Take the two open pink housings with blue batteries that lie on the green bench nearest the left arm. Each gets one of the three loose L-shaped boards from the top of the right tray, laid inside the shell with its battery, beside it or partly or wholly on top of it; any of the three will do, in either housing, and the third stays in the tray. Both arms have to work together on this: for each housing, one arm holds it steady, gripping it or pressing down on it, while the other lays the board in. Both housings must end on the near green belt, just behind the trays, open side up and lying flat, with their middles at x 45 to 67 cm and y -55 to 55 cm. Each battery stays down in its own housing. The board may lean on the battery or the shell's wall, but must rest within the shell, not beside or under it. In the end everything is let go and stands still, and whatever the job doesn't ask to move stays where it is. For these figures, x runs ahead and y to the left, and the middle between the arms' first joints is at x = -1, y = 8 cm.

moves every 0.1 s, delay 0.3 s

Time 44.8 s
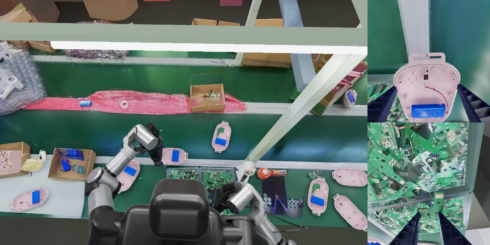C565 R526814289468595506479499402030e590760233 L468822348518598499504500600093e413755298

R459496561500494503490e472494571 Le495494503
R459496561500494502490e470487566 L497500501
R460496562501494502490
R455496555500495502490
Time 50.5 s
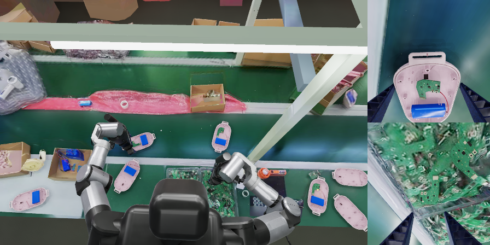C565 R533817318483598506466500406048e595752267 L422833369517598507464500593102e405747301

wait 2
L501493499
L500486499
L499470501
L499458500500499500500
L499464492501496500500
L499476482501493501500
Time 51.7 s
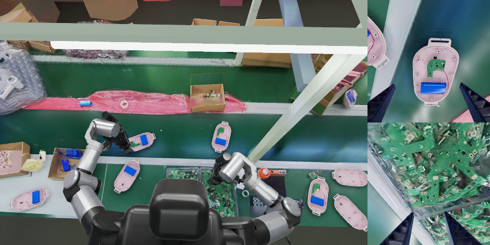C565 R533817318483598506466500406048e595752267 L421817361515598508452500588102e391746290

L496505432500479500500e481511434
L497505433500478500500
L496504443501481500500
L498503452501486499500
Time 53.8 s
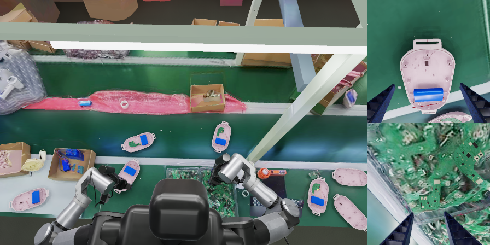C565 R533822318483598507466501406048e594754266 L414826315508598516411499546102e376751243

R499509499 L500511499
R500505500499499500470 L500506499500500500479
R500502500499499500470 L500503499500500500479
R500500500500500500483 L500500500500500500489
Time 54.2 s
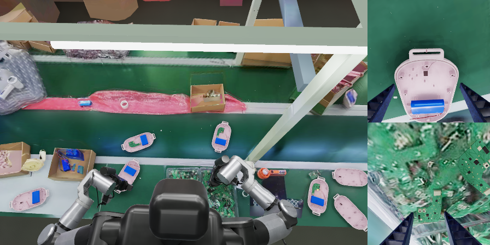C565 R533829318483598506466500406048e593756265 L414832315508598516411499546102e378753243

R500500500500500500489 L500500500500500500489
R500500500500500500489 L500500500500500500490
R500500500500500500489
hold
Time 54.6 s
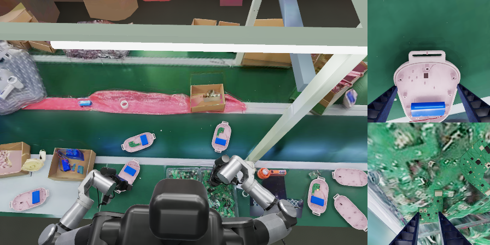C565 R532828318483598506466500406030e592756265 L414833315508598517411500545093e378754243

R500493500 L500492500
R500486500 L500484500
R498471504500498500490 L505475504500503501490
R495461507500497501490 L511469508500505501490
R484467519501493503490 L526477519501512500490
R476479525500489504490 L537490526500517501490
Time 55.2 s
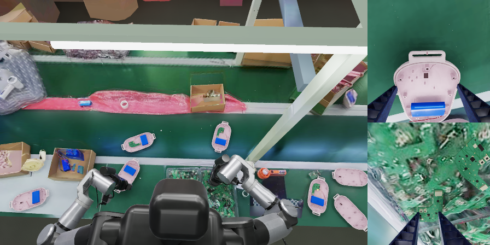C565 R532824318483598505467499406030e593755266 L415829314508598516411500546093e378753244

R463488534499485506490 L550499530499521501490e522520554
R456493542500482508490 L557501535499524501490e530519559
R452494545500481509490 L560501536499524500490
R453494545500481509490 L558500537500524500490
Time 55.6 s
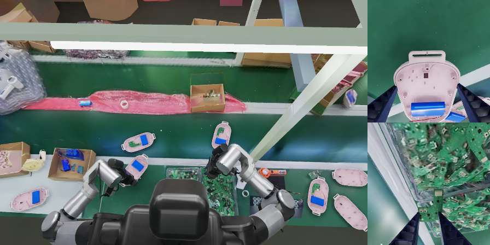C565 R522813328476597501483497401030e586752280 L430821323510599513424499565093e382755261

R449495537500484508490 L558501536500524500490
R446496528501488506490 L557501536500524500490
R447497513500492504490 L549501531500521500490
R450498504500496503490 L541501527500517500490
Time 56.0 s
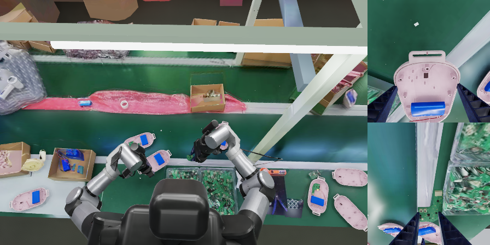C565 R505811344465594494510498401030e570750295 L453822336514599509448500586093e396759281

R465499499 L526501517500511500490
R479499498 L515501511500506500490
R492500500 L505502505
R496500500 L502501501
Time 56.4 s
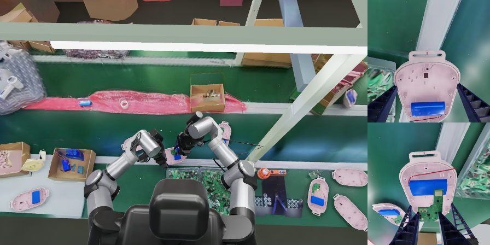C565 R484810349460591491521499402030e553746304 L473822347517598505475499597093e412757296

hold
hold
hold
R496502499
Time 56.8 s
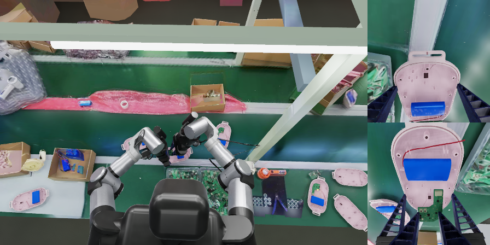C565 R480810349460591491521499402030e550746304 L476822348517598504479499598093e416756298

R493506498
R489512497
R488517497
R492516497
R497513498
R500509499
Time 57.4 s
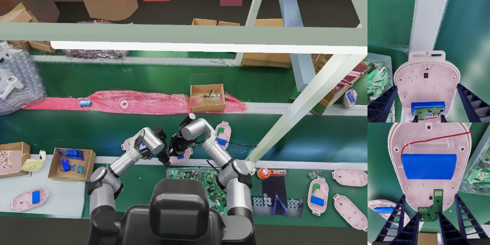C565 R477813349460591492521500402030e547747304 L476822348517598504479500598093e416756298

R500506499
R500503500500499499519e502495503
R500501500500499500519e502494504
R506492503501500499513
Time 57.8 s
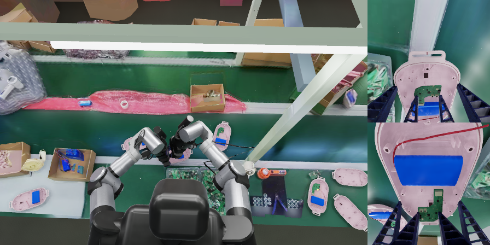C565 R475818348460591491521500402030e545748303 L476822348517598504479500598093e416756298

R508485502 Le498495503
R516477495 Le498495503
R525473490
R540480476
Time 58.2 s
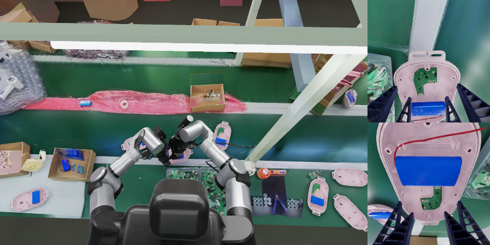C565 R476816348461592491521500402048e548747304 L476822348517598504479500598093e416756299

R549486464
R556490457 L501499506500499500490
R555488456 L500500512500497500490
R553488458 L499502526500495500490
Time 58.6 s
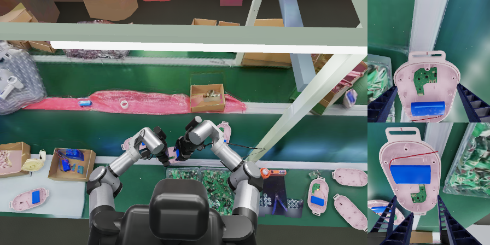C565 R489807341461592492521500402048e563747300 L475822348517598504479499598093e415755299

R549489461 L498503537500493500490
R535493473 L498512534500493500490
R522496484e517499480 L498522526500494500490
R509497493e506502490 L497522512499496501490
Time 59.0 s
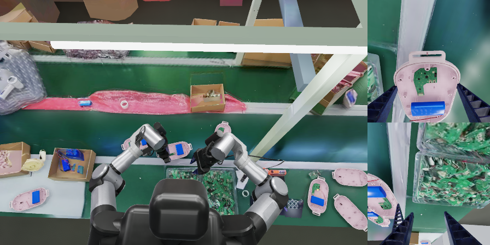C565 R513802321461592491521500402048e587748285 L475823358517598505473500596093e420753302

R503499497 L498517504
L500512501
L500507501
L500503501501500500514
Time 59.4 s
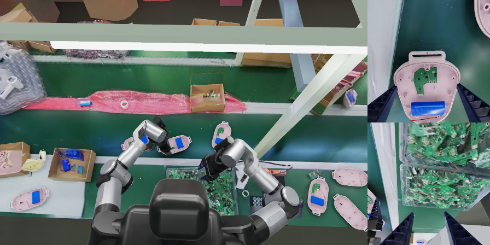C565 R518801317460591491521500402048e593747278 L475831364516599506467500594093e427751305

L500501501501500500511
L500501500500500500507
hold
hold
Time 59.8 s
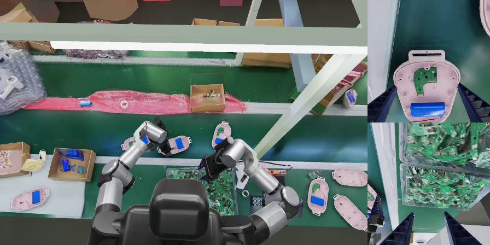C565 R518801317461591491521500402048e593747278 L475833365516599506467500594099e429751305

hold
hold
hold
L500491500
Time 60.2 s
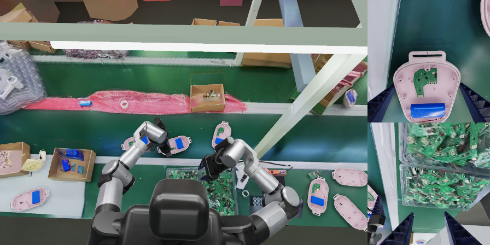C565 R518801317461592491521500402048e593747278 L475833365516599506467500594102e428751305

L500483500
L498465501
L497451500
L484452497
L471460490
L471475490
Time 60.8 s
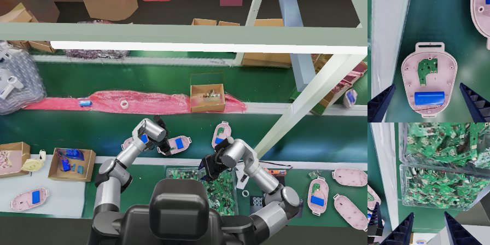C565 R518801317461592491521500402048e593747278 L474823364515599505467501594102e424750305

L482485493
L491494496
L496498499
hold
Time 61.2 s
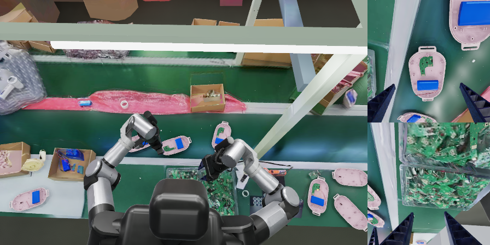C565 R518801317461592491521500402048e593747278 L465809361516599506467500595102e414747305

hold
hold
hold
hold
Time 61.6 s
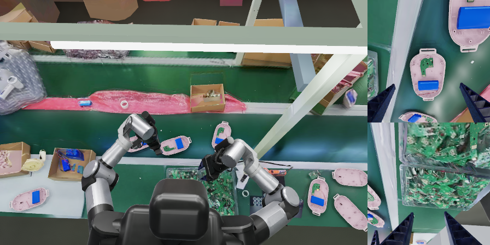C565 R518801317461592491521500402048e593747278 L463808361516599506468500595102e412746304

hold
hold
hold
hold
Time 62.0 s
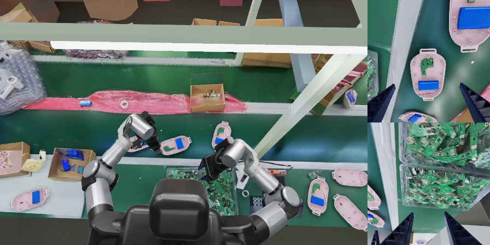C565 R518801317461592491521500402048e593747278 L463808360516599506467500594102e412747304

hold
hold
hold
hold
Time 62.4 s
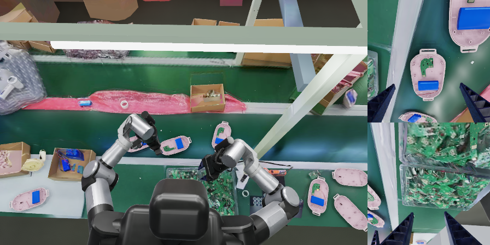C565 R518801317461592491521500402048e593747278 L463808360516599506467500594102e412747304

hold
hold
hold
hold
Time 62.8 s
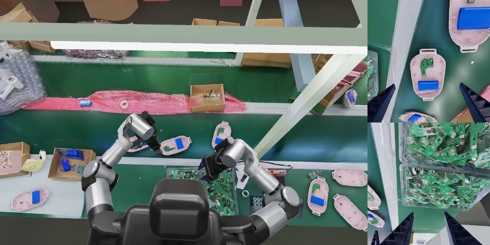C565 R518801317461592491521500402048e593747278 L463808360516599506467500594102e412747304

done
